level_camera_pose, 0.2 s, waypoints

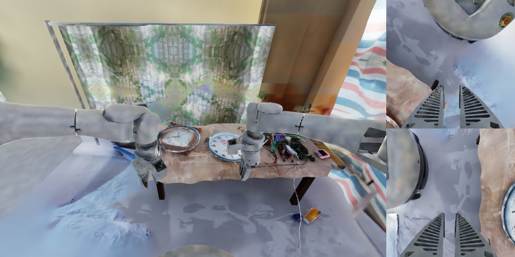R 237 585 490, 0 100 0, 0 0 100, 25. L -172 553 421, -10 99 11, -74 0 -67, 36. Base. Camera 674, 0 55 84, 100 -1 0
R559646372500600500500500600025 L457638355490599511426500433036 B500500500

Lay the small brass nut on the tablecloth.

R559646372500600500501500600024 L457638355490599510426499432037 B530500500
